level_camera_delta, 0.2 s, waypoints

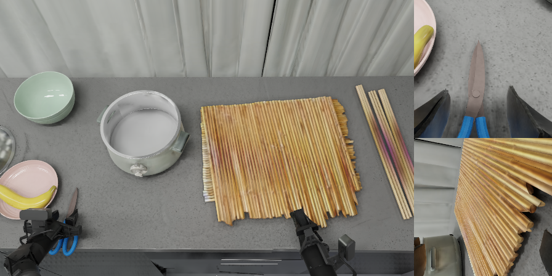R 223 919 255, -18 33 93, 23 93 -29, 94. L -426 972 302, 7 65 76, 100 -2 -8, 51. Camera 1011, -2 87 49, 100 3 0

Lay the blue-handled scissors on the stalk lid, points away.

R510501499503501496501 L500500500500500500499
